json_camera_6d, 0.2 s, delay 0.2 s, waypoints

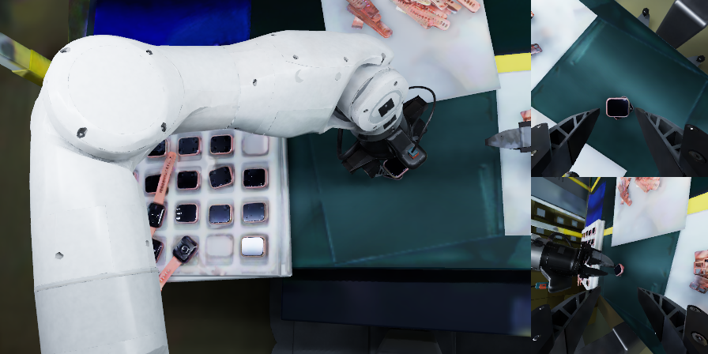R 340 -44 718, -61 5 79, 79 -3 61, 55. L 210 -33 827, 40 34 85, -75 66 8, 53. Camera 893, -27 -19 -94
{"right": {"position": [0.340, -0.044, 0.718], "rotation": [-0.052, -0.998, 0.019, 0.793, -0.030, 0.608], "gripper": 0.055}, "left": {"position": [0.210, -0.033, 0.827], "rotation": [0.533, 0.670, -0.516, -0.748, 0.659, 0.083], "gripper": 0.053}}

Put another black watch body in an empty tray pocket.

{"right": {"position": [0.340, -0.044, 0.718], "rotation": [-0.051, -0.999, 0.019, 0.792, -0.029, 0.609], "gripper": 0.054}, "left": {"position": [0.212, -0.033, 0.830], "rotation": [0.533, 0.673, -0.513, -0.750, 0.657, 0.082], "gripper": 0.055}}
